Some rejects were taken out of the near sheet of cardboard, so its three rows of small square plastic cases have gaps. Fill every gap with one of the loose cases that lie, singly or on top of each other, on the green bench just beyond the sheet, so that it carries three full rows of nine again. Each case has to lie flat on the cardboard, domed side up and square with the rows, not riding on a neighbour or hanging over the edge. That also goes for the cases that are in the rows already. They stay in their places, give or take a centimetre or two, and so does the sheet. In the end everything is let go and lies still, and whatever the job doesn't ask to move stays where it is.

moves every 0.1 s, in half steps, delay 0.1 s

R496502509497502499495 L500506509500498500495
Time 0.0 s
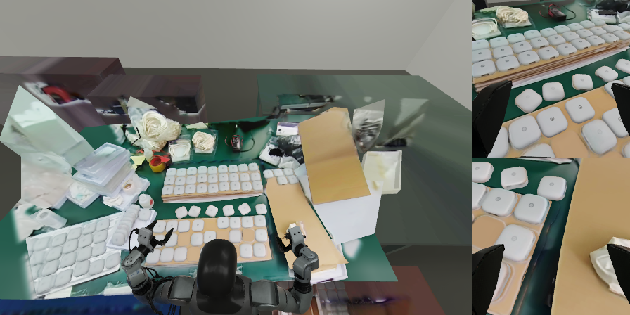C549 R563718326468561573594509533082e566715261 L423699323536529589593500463082e419718265

R493504517494506496495 L499512516497498499495
R486512534491508496500 L498526530494494501500
R482520543487508493500 L496538540491490500500
R477530552488508495500 L496550549488486499500
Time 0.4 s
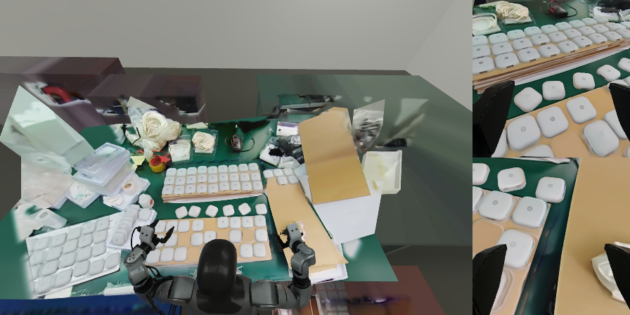C549 R560719331471563572595509531078e566715267 L423703327534532589594498465077e420719267

R480536553486510494500 L496556554486484498500
R478538554488508495500 L496556554482482500500
R475536551487506496500 L497556551480480501500e508506525
R471532549489506497500e498486539 L497556547479478499500e508504529
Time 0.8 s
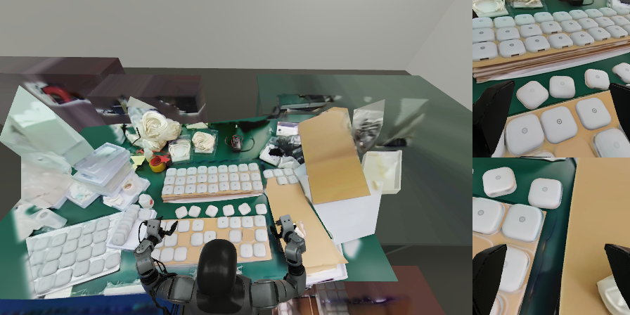C549 R557724341477568569597507525078e564714276 L422712336523540589597495477077e422722272

R470530547488506499500 L504554543479480498500
R471528544491504500500 L504548543479480498500
R477528543492504497500 L500550540477478498500
R479528542494504496500 L497552538474474498500
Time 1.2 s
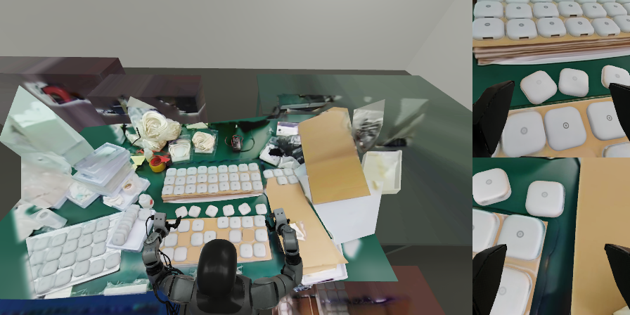C549 R553730349480573565597508521078e562713283 L423721344513551585599490490077e424722279

R482522543495504496500 L498548535472474499500
R483520542495504496500 L508542532473478496500
R485518541495504496500 L506536533476478497500
R485518541495504496500 L507536530475476495500
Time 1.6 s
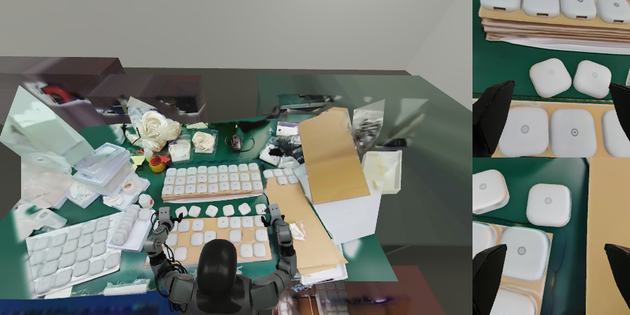C549 R550734355482576563598507519078e558714288 L422728349500563578599490507077e426721285

R486516539495504496500 L507536530473474496500
R485514537497504495500 L507534528471474497500
R485514537497504495500 L505532527471472497500
R485512537498504496500e487482527 L503530523471472497500
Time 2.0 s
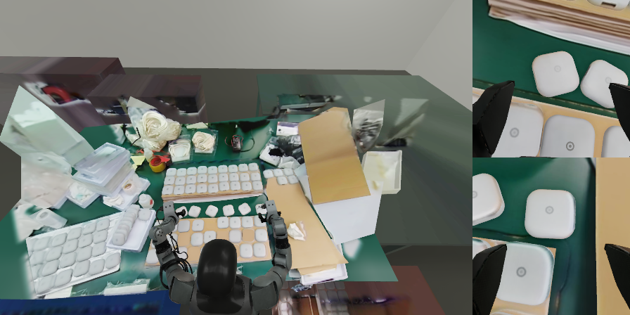C549 R547739361486579560599506516078e554712294 L422735354489577563596491528077e431719294

R487508536498502496500e490480525 L503526523471472497500e521474541
R485502523 L497516517482480500500e505478522
R484500522500500500500 L501510515484482499500
R486498521 L505504518487482497500
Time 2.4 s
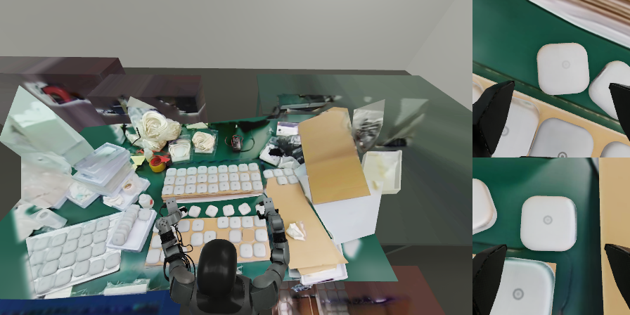C549 R547742365489581558599504513078e552711297 L422741357481586548591496542077e435716300

R485496523502500499500 L504502521486482498500
R492492520 L500502513489488501500
R489492519503500496500 L502500513491488500500e498474514
R490492521 L503498514491486500500e499470516
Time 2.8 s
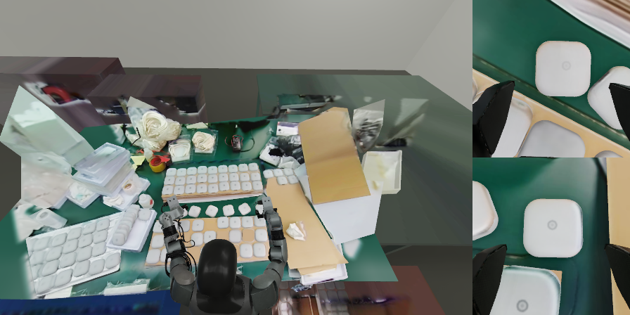C549 R545744367490582556599504512078e550710299 L422743358478590538586500551077e436712304

R489492522502500499500 L506496520490486498500
R490492521 L506496521490486498500
R489490517 L498494514494488501500
R491488514 L497492511499494503500
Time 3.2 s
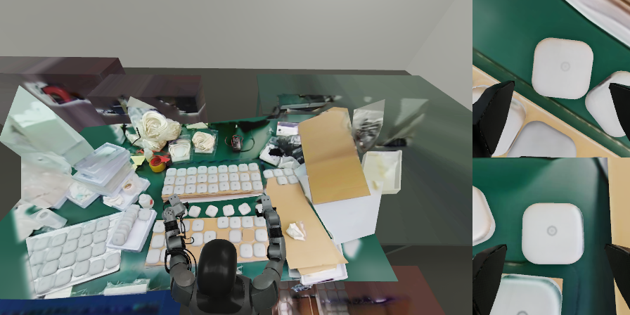C549 R545745368491583555599503510078e549709300 L423744360477593528581502558077e437708307

R491484514 L498486510
R490482512506498499500 L502480513
R490482512506498499500 L502480513
R490480512506498499500e503488505 L502480513
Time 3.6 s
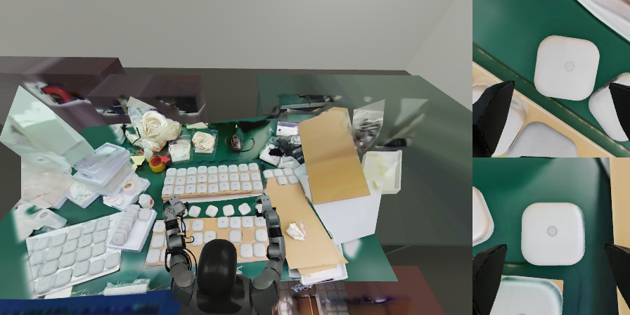C549 R544745369491583556599503511078e549709301 L423745360476593527581503559077e437707307

R494484510e505488504 L501484511
R491492505 L502488508
R496500502 L500494504
hold
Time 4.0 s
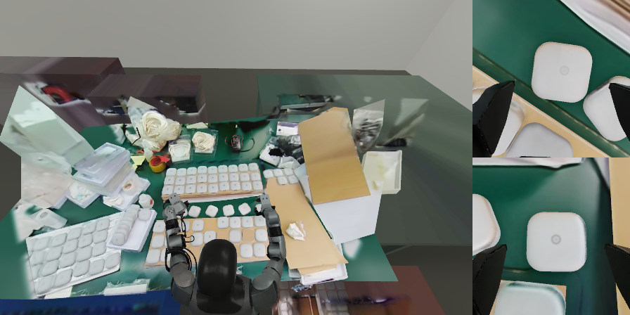C549 R544743370491582557599503511078e549708301 L423743361476593529581502559077e437706307

hold
hold
hold
hold
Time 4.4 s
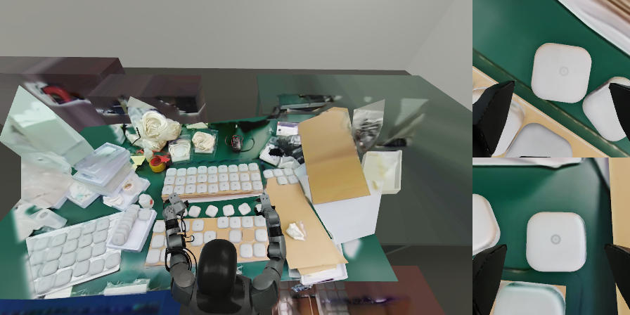C549 R544743370491582557599503511078e549708301 L423743361476592530581502559077e437706308

R502504508 L498506505
R502508517 L495510512497498499500
R504528516 L492532511
R503548510497502499500 L491556505
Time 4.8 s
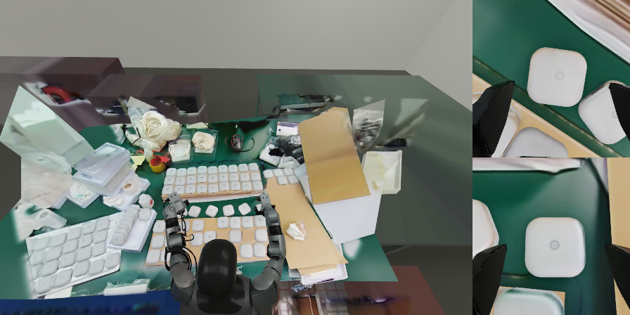C549 R544744372491581558599503511078e548707302 L423744364477593530581501559077e438704309

R500556504 L494566496
R502558499 L496560497
R502538499 L502540499
R503522496 L500524496
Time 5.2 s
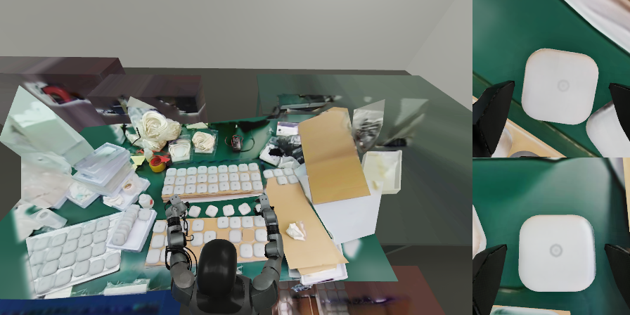C549 R543752373490581558599504511077e546708302 L422753363476593529580502560077e438703309

R508514494 L504508498
R508512494 L504506500
R507512492 L504506500
R507512492 L504506498
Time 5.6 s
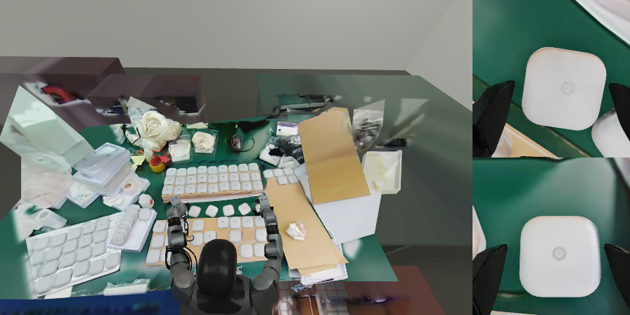C549 R543752373490581558599504511077e546709302 L422754363476593529580502560077e439704309

R505510493496500497477 L504502500500502500477
R505510493496500497477 L503500501500500500477
R500506496497500499487 L502500499500500500487
R499502498500500500491 L501502497500500500490
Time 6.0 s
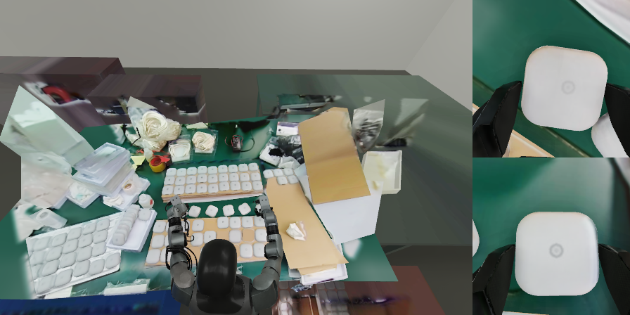C549 R544753373492581557599503511064e546709302 L422754363476593529581503559065e439704309

R499502498500500500491 L500500500500500500490
R499502498500500500491 L503502501501500497490
R499488498 L502488499
R499476498 L500474500
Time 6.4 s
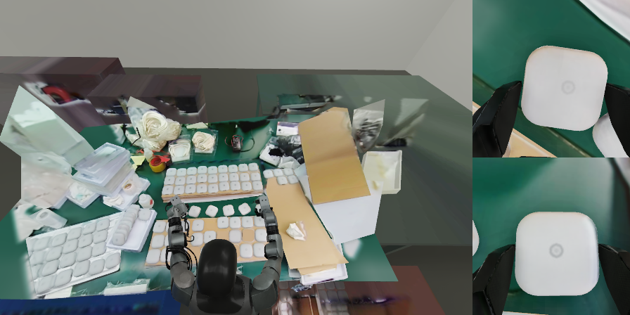C549 R544753373492582557599502511064e546709302 L422754363475593528581503559065e439704309

R497456499 L500452500
R496436506 L496440500
R482440505506492504490 L501450497502508499490
R470454498506486504490 L504466491502516499490
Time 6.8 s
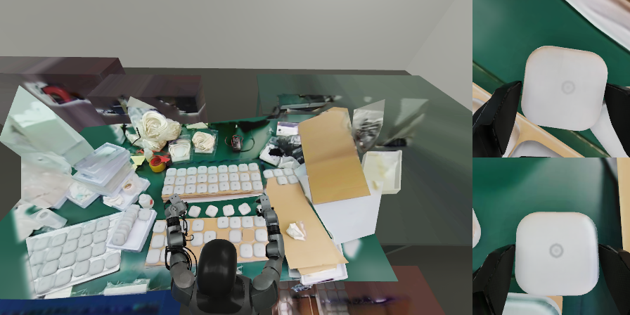C549 R545748371493584554599501510064e548708302 L422746363475593528581504558065e437704308

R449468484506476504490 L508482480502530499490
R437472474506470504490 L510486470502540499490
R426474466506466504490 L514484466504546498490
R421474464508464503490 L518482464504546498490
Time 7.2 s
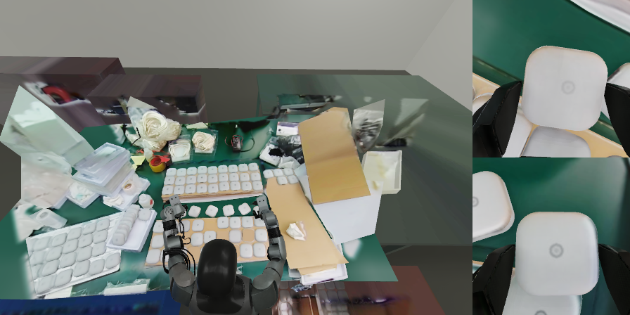C549 R537746365485584553597502524064e550710300 L423745357482593531591504540065e434707305

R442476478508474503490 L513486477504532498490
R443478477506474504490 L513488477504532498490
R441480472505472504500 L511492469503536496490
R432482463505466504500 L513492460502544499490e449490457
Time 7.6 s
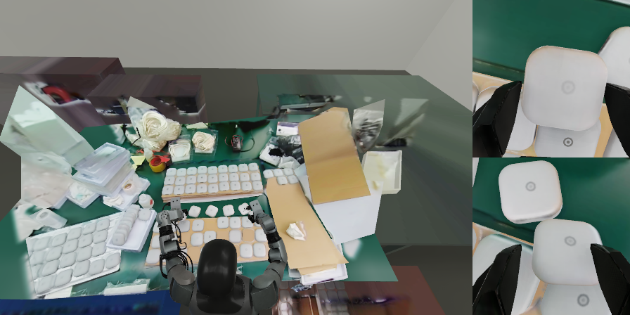C549 R527745360477583550592502539054e550712298 L424744352490593536598503521065e429709300

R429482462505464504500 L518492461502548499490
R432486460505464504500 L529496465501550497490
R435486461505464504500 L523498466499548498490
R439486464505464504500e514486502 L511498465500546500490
